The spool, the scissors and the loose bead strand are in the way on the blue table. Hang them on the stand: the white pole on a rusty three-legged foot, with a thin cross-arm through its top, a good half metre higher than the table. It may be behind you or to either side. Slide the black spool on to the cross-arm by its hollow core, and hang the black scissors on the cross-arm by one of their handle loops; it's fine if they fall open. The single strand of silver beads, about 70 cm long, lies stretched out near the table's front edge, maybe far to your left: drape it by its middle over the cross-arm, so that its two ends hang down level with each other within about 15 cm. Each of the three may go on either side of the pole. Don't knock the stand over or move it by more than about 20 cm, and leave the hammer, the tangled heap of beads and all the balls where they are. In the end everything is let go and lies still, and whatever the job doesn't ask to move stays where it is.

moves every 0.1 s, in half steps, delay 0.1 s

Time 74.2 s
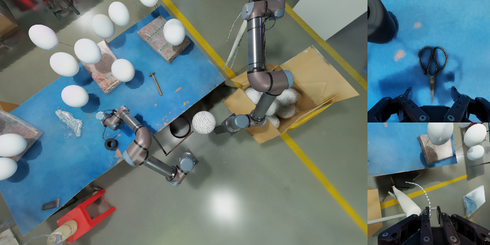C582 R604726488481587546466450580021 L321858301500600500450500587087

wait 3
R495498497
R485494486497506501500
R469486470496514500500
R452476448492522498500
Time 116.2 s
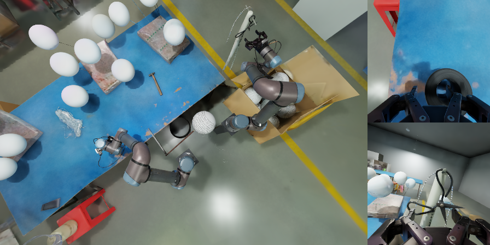C582 R617758459451516586582475551087 L308853234477596485446500584068

L501532498
L501530498
L501530498
L501526498
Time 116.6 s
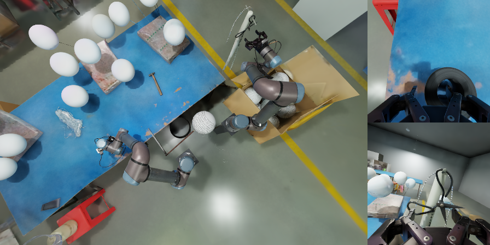C582 R617758459451516586582475551087 L308856234477596485446500584068

L501520498
L501514498
L501508498500500500460
L501506498500500500460
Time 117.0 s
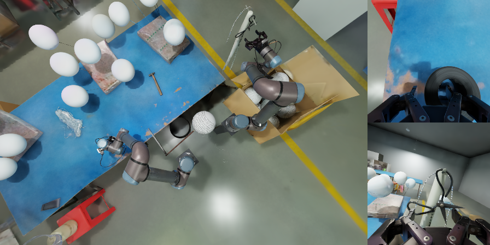C582 R617758460451516586582475551087 L308859234477596485446500584068

L500502500500500500460
hold
L500500500500500500460
L500500500500500500460
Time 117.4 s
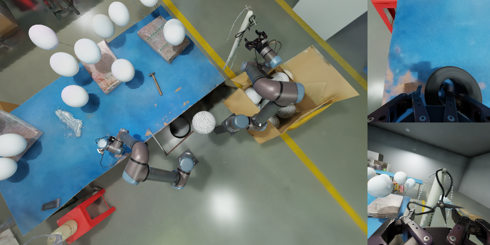C582 R617758460451516586582475551087 L308859233477596485446500584040

L500498500500500500467
L500498500500500500467
L500498500500500500467
hold
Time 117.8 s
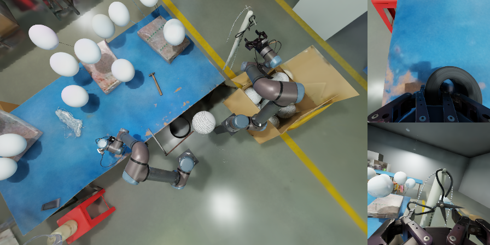C582 R617758460451516586582475551087 L308859233477596485446500584034

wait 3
L500488500
L500476500
L499464502
L497454501
L497458501
L496468502
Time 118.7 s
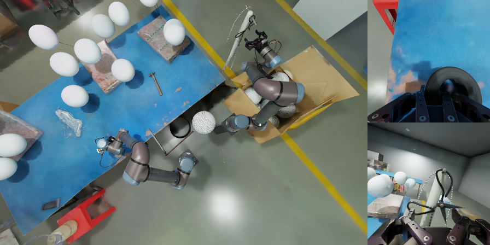C582 R617758460451516586582475551087 L309856233477596485446501584033

L496478502
L496486502
L496492502
L496494502
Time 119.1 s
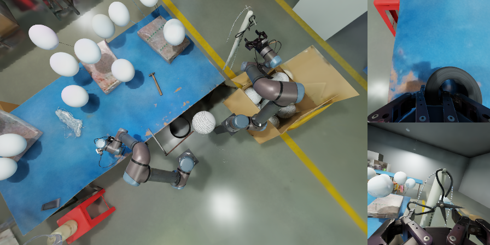C582 R617758460451516586582475551087 L309854233477596485446500584033

L496496502
hold
hold
hold
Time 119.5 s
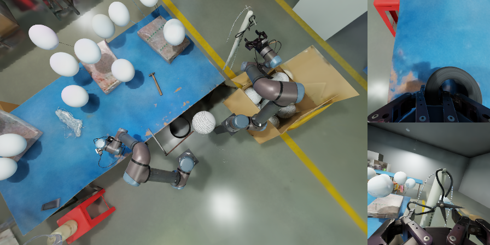C582 R617758460451516586582475551087 L308853233477596485446500584033

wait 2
L507502516
L529502561501506498490
L564502628501512498490
L611502702501520498490
L600502680501518498490
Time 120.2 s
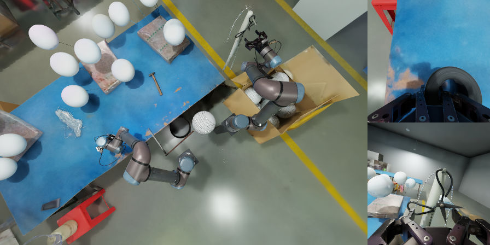C582 R617758460451516586582475551087 L311853240476596486448500585033

L644502729501524498490
L614502669498518499490
L665502716498526499490
L633502664498520499490
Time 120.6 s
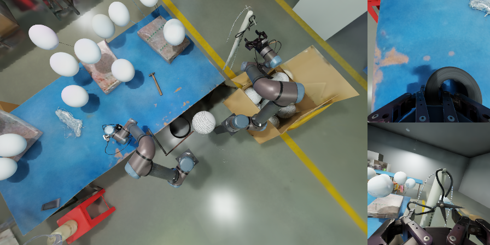C582 R617758460451516586582475551087 L325853265476596488455500589033

L692502706500526500490
L654502656500520500490
L714502689500528500490
L668502641500522500490
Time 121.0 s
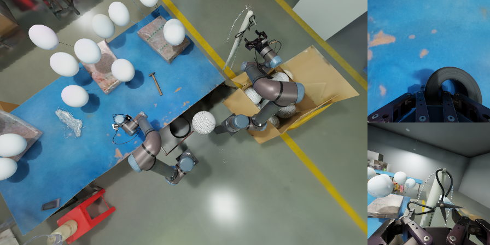C582 R617758460451516586582475551087 L347853290475596491465500594033

L726502664500528500490
L675502620500522500490
L728504632500526500490
L761504628499530502490
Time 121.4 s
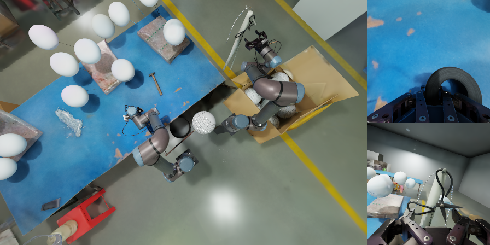C582 R617758460451516586582475551087 L371853309474596494475500597033

L717504600497526501490
L733504589497528501490
L723504571499526502490
L709504556500524500490
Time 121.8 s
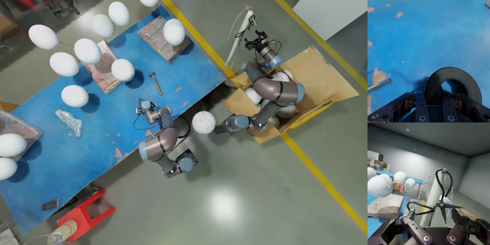C582 R617758460451516586582475551087 L396853321473596496485500599033

L669504540500520500490
L615504521500514500490
L568502510500508500490
L536502502
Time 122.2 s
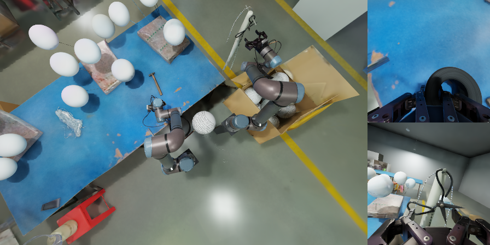C582 R617758460451516586582475551087 L417854327473596499494500600033

L517502499
L506502497
L502502497
hold
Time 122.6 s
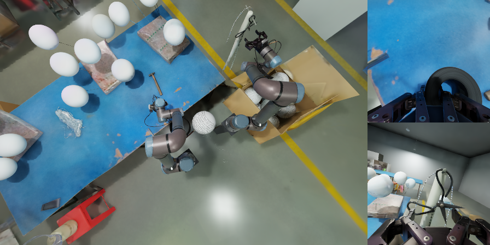C582 R617758460451516586582475551087 L420854327473596499495500600033

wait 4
L500510500
L500522500
L500532500
L500540500
L500534500
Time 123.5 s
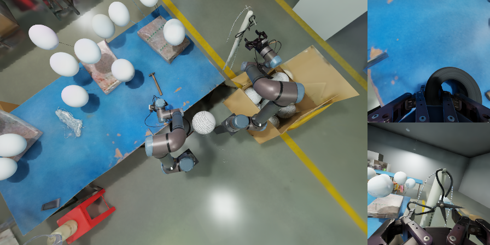C582 R617758460451516586582475551087 L420856327473596499495500600033

L500526500
L501516498
L501510498500500500533
L501506498500500500533
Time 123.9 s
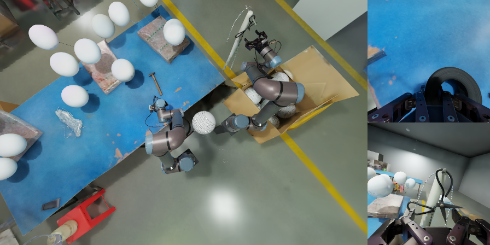C582 R617758460451516586582475551087 L420859327473596499495500600033

L500504500500500500533
L500502500500500500533
L500500500500500500533
L500500500498500499518
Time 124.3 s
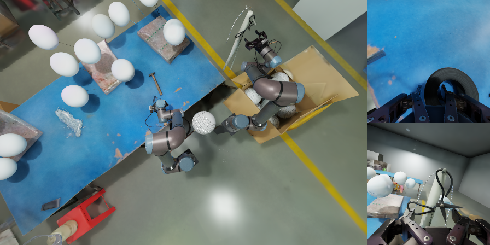C582 R617758460451516586582475551087 L420859327473596499495499600055

hold
hold
hold
hold
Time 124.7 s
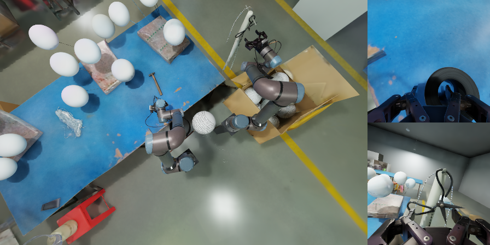C582 R617758460451516586582475551087 L420859327473596498495500600066

hold
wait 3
L500488500
L500476500
L500474500
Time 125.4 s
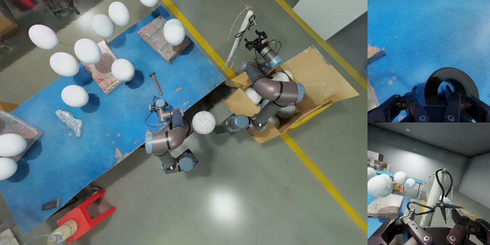C582 R617758460451516586582475551087 L420859327473596498495500600066

L500464500
L500460500
L500464500
L500460500
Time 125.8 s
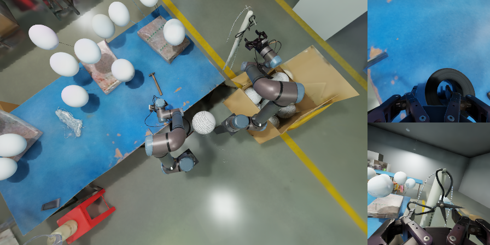C582 R617758460451516586582475551087 L420855327473596498495500600066

L500458500
L500464500
L500474500
L500482500
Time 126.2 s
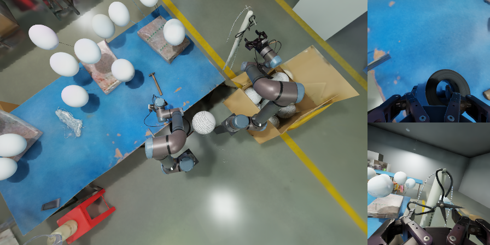C582 R617758460451516586582475551087 L420851327473596498495500600066

L500490500
L499494502
L499496502
hold
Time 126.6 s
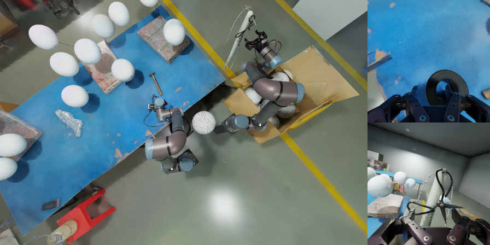C582 R617758460451516586582475551087 L420850327473596498495500600066

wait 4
L488498493
L453490477499492497500
L401476451498484492500
L344460415497474485500
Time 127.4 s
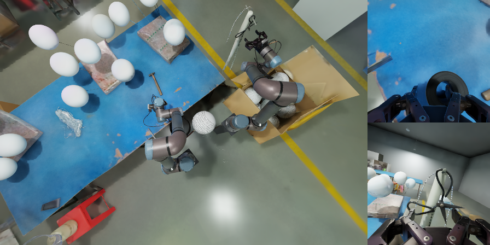C582 R617758460451516586582475551087 L417849325473596498493500600066

L292444373499466478500
L326452390500472481500
L303440354502466478500
L291428319505462475500
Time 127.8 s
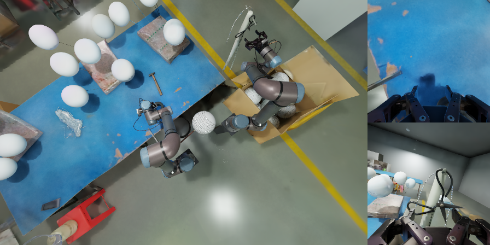C582 R617758460451516586582475551087 L397844314481598495483502598066

L332440348505470480500
L322430314508466479500
L329424294510466478500
L366438333509472484500
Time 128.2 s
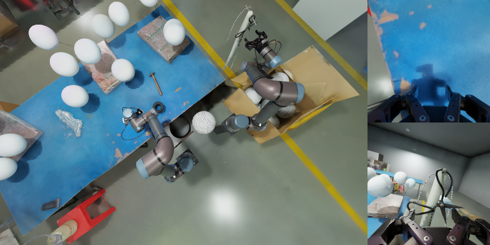C582 R617758460451516586582475551087 L375836295490599494469502595066

L375436322509472484500
L394440333510474487500
L417450358509478489500
L444464397507484492500
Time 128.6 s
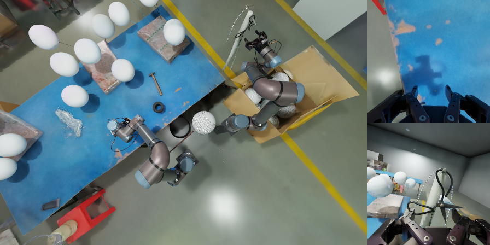C582 R617758460451516586582475551087 L359828274497600498458501591066

L468478437505490496500
L483488467
L493494484
L497496494
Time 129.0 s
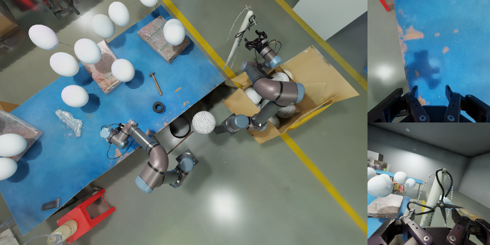C582 R617758460451516586582475551087 L353825263500600500453500588066

hold
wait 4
R479508485496494500500
R428530446483482497500
R367562387467468492500
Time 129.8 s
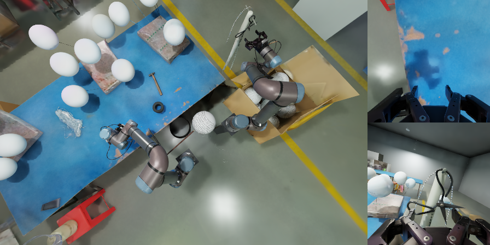C582 R616759459450517585582476553087 L353824263500600500453500588066

R318590328454454487500
R347580347460460488500
R349588327460458488500
R381574348468464491500
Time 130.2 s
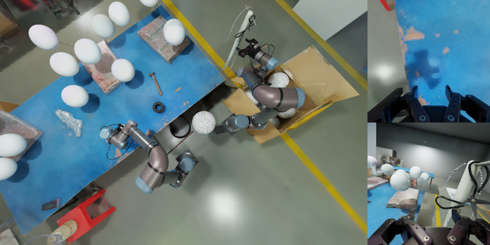C582 R597768442438532572571483569087 L353824263500600500453500588066

R416554387478474494500
R447534425486482496500
R472518458492490498500
R485508477496494500500
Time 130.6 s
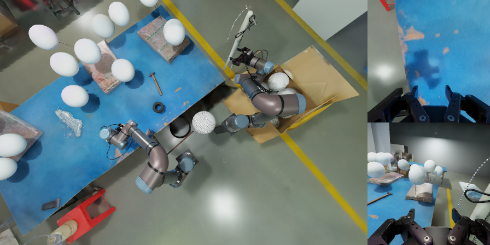C582 R587774429432540562563488577087 L353824263500600500453500588066

R493504489
R496500495
hold
hold
